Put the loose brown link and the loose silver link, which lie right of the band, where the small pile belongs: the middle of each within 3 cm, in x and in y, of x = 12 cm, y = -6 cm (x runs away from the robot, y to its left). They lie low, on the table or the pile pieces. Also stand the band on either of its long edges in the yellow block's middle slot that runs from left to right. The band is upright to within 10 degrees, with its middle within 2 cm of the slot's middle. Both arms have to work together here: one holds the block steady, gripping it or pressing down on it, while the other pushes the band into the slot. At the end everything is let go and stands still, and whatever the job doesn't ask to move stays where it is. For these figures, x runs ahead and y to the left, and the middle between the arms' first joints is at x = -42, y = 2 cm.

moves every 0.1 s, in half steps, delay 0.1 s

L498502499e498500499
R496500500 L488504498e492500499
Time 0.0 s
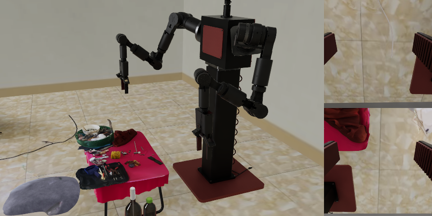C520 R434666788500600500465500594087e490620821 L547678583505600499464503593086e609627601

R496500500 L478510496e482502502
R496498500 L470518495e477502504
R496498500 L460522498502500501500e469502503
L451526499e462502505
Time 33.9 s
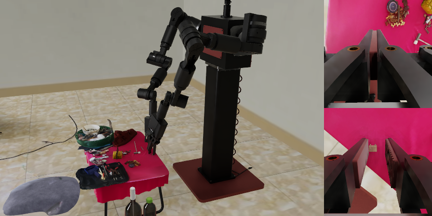C520 R483733693497600495410499544021e504604768 L481698642474591533448458575000e530547578

R501510498
R500506500
R501504498
R501504498498500499495
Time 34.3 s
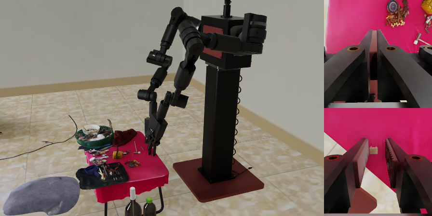C520 R483734693497600495410499543021e504602765 L481698642474591533448458575000e530547578

R501502498498500499495
R498502499500500500495e494494498
R501498496498502499495
R501498498498500499495
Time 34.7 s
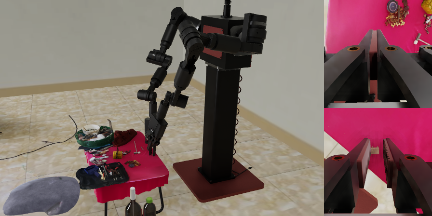C520 R484734693498600494410500543013e504602765 L481698642474591533448458575000e530547578

R501502503500500500495
R499500502500500500495
R500500500500500500495
R500500500500500500495
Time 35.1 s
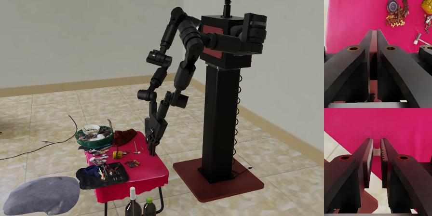C520 R483734693498600494410501543009e504603766 L481698642474591533448458575000e530547578

R500500500500500500495
R500500500500500500495
R502500501500500500509
hold
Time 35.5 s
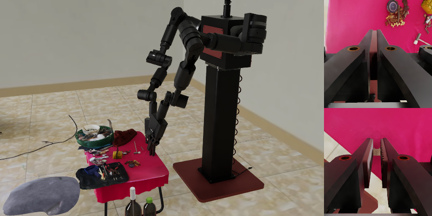C520 R484734693498600494410501543009e504603766 L481698642474591533448458575000e530547578

hold
hold
hold
R500498500
R500496500
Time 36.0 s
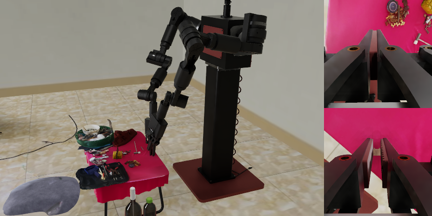C520 R484734693498600494410501543010e504604767 L481698642474591533448458575000e530547578

R497482501
R497466501
R467458503497508503500
R438456507493514506500
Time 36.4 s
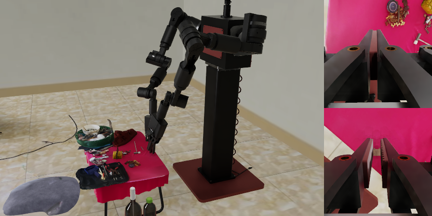C520 R482728692497600493411501546010e501606772 L481698642474591533448458575000e530547578

R405476514491518507500
R382494518488524508500e453502540
R373500521488526508500e455498535
R373500519490524509500
